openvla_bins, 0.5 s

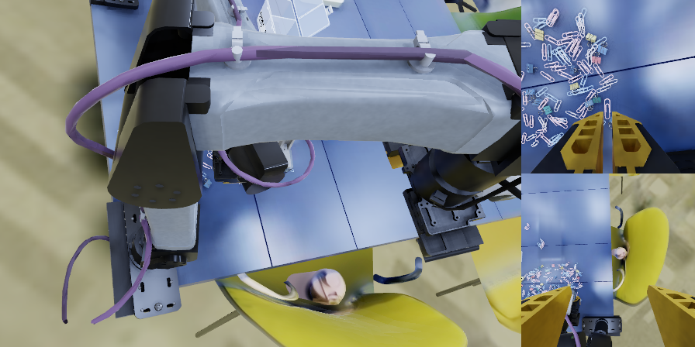R 191 34 455, 7 32 95, 21 92 -33, 93. L -50 -6 663, -9 38 92, 7 92 -38, 6. Camera 626, 38 -40 -84

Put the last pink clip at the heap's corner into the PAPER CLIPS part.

128 128 128 128 128 128 255 132 116 132 125 131 140 12
